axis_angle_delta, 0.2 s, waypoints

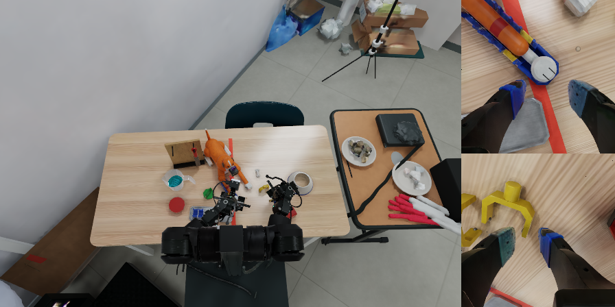R 266 -199 31, 15 9 -98, -84 -52 -17, 21. L 261 -13 65, 42 -18 -89, -30 -95 5, 39. Camera -122 -6 1276, 46 1 -89, -2 -100 -1

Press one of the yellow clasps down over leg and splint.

right position: 0.1 0.1 -1.2; rotation: 0.73 -0.28 -0.62 0.5; gripper: 2.0
left position: 0.1 0.6 2.2; rotation: -0.22 -0.06 -0.97 6.6; gripper: 3.4
